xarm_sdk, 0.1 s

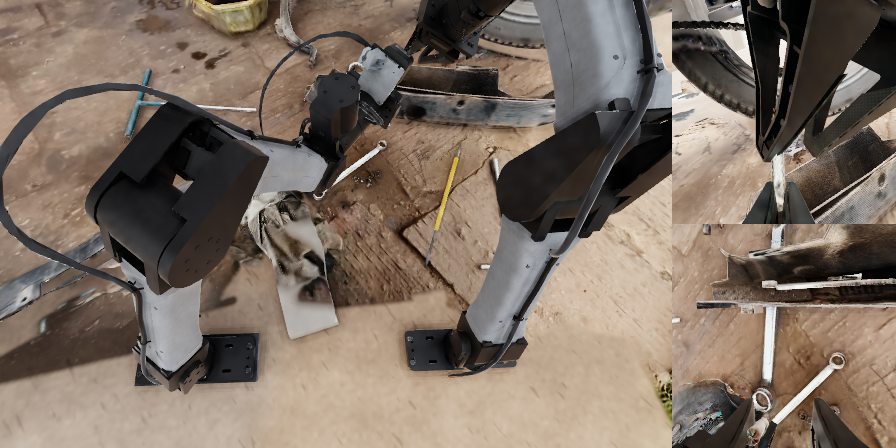R 494 -159 240, 36 34 -87, -15 -90 -42, 29. L 475 -127 220, 77 -64 5, -63 -76 -17, 7. Camera 55 1 598, 33 -3 -94, -3 -100 2
right.set_servo_cartesian([494.3, -159.2, 239.7, -154.3, -16.0, -16.8])
right.set_gripper_position(253)
left.set_servo_cartesian([474.9, -127.5, 220.1, -73.7, -79.8, -146.1])
left.set_gripper_position(57)

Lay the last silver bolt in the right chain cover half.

right.set_servo_cartesian([494.1, -154.1, 259.4, -152.7, -20.1, -17.2])
right.set_gripper_position(195)
left.set_servo_cartesian([474.8, -127.5, 220.0, -73.7, -79.8, -146.1])
left.set_gripper_position(0)
